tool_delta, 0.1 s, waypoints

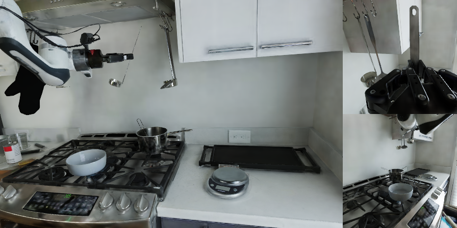R -169 -25 971, 99 1 16, 16 11 -98, 17. Camera 545, -2 23 97, 100 8 0

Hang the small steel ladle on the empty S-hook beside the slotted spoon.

R535505492515505487483
